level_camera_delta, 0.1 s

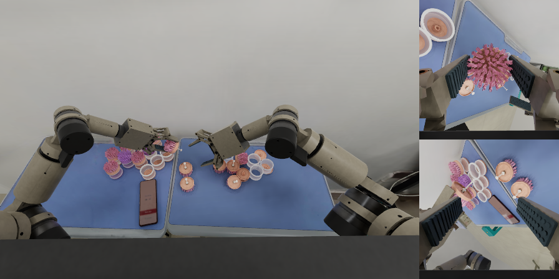R -41 556 355, -69 71 13, 50 60 -62, 69. L -138 571 407, 60 74 29, 70 -67 25, 50. Base. Head 0 53. Camera 721, 0 80 60, 100 0 0

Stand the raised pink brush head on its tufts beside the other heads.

R502493505490511505501 L510495499503506487485 E500499
